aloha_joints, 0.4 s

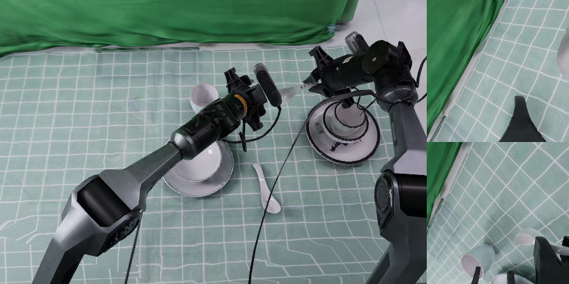R joints -6 114 -98 21 54 36, 483 -256 160, 38 33 -86, -65 -57 -50, 16. L joints -47 133 -115 27 27 7, 478 -127 128, 67 -41 -62, -74 -46 -50, 44. Camera -12 -10 885, 43 -3 -90, -1 -100 2
[-0.819, 2.314, -2.000, 0.469, 0.465, 0.131, 0.44, -0.111, 1.998, -1.707, 0.368, 0.939, 0.621, 0.16]

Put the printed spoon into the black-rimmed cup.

[-0.673, 2.246, -1.993, 0.051, 0.677, 0.443, 0.68, -0.183, 1.911, -1.769, 0.209, 1.055, 0.471, 0.00]
